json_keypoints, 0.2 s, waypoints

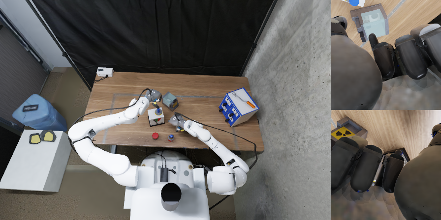R 424 -31 103, 12 -20 -97, -84 -54 1, 62, tips -66 -130 229, -62 -204 229, -27 -140 130, -8 -146 122, 9 -152 116. L 531 98 251, -1 0 -100, 100 -8 -1, 42, tips -63 146 219, -63 199 219, -28 152 127, -8 157 118, 9 162 111. Camera -86 39 1314, 47 1 -88, 3 -100 1
{"right": {"points": [409.8, -7.5, 220.1, 458.7, -9.4, 103.3, 390.3, -53.5, 103.7], "thumb": [-65.7, -129.9, 229.4], "index": [-61.6, -203.6, 228.7], "middle": [-27.3, -139.8, 130.4], "ring": [-7.8, -146.3, 121.7], "little": [8.9, -151.5, 115.9]}, "left": {"points": [532.3, 97.4, 371.3, 561.9, 95.2, 251.0, 500.3, 100.2, 251.6], "thumb": [-62.9, 145.8, 219.0], "index": [-63.2, 198.6, 219.3], "middle": [-27.8, 151.7, 126.7], "ring": [-8.4, 157.4, 117.7], "little": [9.2, 162.1, 111.3]}}

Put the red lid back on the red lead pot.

{"right": {"points": [400.2, 17.2, 222.0, 448.5, 19.0, 104.4, 377.6, -25.7, 104.4], "thumb": [-65.6, -130.2, 229.4], "index": [-61.4, -203.3, 228.7]}, "left": {"points": [532.1, 97.2, 371.1, 562.8, 94.8, 250.8, 499.3, 100.0, 251.3], "thumb": [-62.8, 146.2, 219.0], "index": [-62.9, 197.8, 219.2]}}
